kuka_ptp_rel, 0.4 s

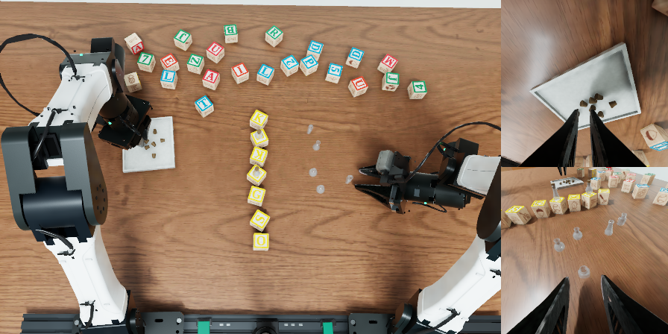R joints -20 115 47 -29 -66 -97, 298 -204 31, 28 86 -42, 95 -32 -2, 37. L joints 4 121 88 -60 8 -63, 379 261 41, -5 -14 -99, 93 -37 0, 16. Camera 20 42 877, 34 -1 -94, 0 -100 2

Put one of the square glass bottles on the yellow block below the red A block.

R: GRIP(37.0)
L: PTP_REL {A1 0.97, A2 -3.71, A3 -6.01, A4 6.44, A5 2.08, A6 -26.87}
L: GRIP(17.0)
